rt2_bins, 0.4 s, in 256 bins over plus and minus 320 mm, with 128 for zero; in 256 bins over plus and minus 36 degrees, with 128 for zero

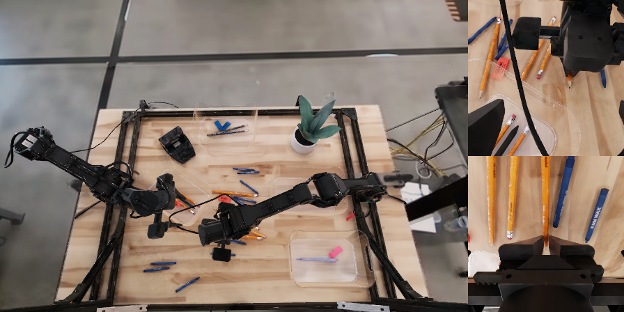R -138 77 20, 4 33 -94, -99 11 0, 7. L -94 185 177, -6 -68 -73, -100 5 3, 79. Camera -307 7 1033, 42 1 -91, -1 -100 -2

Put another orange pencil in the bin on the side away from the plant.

0 128 128 130 128 128 128 255 128 128 128 128 128 128 1
